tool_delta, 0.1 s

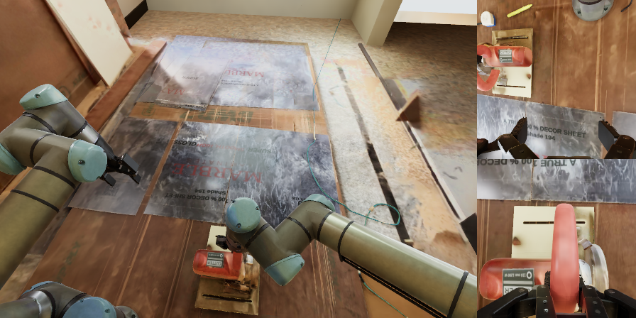R 11 784 313, -2 99 15, 99 4 -11, 30. L -331 612 449, 30 95 -3, -95 30 8, 86. Camera 974, 1 75 67, 100 -2 0

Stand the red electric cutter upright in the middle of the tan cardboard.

R503497492501501500470 L500500500500500500499
